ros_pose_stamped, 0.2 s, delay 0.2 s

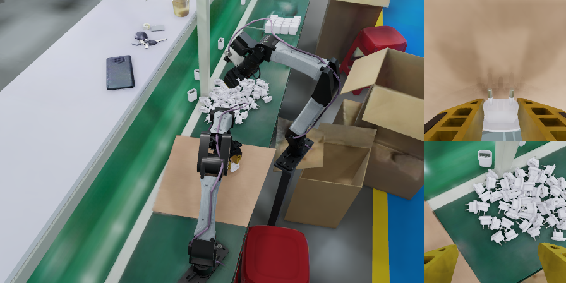R 318 -304 249, 51 -10 -86, -11 -99 5, 79. L 165 -78 30, -32 2 -95, -20 -98 5, 31. Camera -261 598 1102, 40 -51 -76, -79 -61 0
right_pose: {position: {x: 0.3175, y: -0.3035, z: 0.2493}, orientation: {x: 0.962, y: -0.044, z: 0.266, w: 0.040}}
right_gripper: {position: 0.0786}
left_pose: {position: {x: 0.1651, y: -0.0780, z: 0.0303}, orientation: {x: 0.981, y: -0.105, z: -0.164, w: 0.006}}
left_gripper: {position: 0.0314}

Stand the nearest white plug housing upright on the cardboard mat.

right_pose: {position: {x: 0.4269, y: -0.2661, z: 0.1751}, orientation: {x: 0.883, y: -0.255, z: 0.363, w: 0.154}}
right_gripper: {position: 0.0611}
left_pose: {position: {x: 0.2138, y: -0.0556, z: 0.0747}, orientation: {x: 0.956, y: -0.242, z: 0.026, w: 0.162}}
left_gripper: {position: 0.0265}
